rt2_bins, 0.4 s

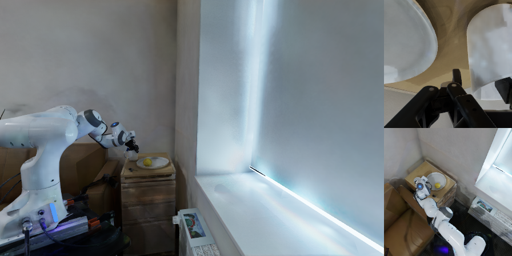R 778 494 133, 64 17 -75, -15 98 9, 44. Camera -204 -844 553, 79 59 -13, 60 -80 2

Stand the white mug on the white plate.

0 127 128 128 129 128 128 249
